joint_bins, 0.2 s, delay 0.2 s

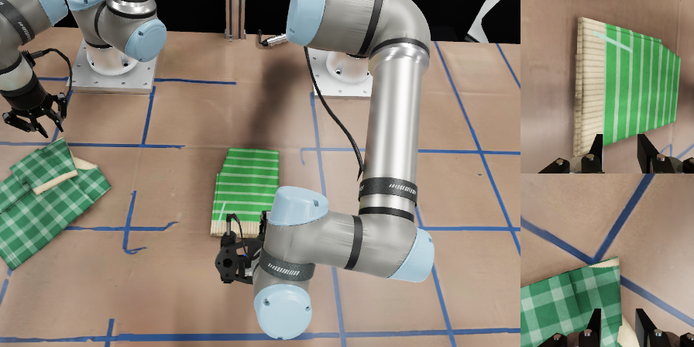R joints 54 -105 141 -127 -90 113, 328 -445 90, 0 0 -100, -52 85 0, 32. L joints -102 -145 -46 -120 82 81, 581 74 86, -67 0 -74, -74 0 67, 32. Camera 860 6 810, -50 7 -86, 3 100 7

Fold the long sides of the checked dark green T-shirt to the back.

128 128 128 128 128 128 92 128 127 134 123 128 128 93
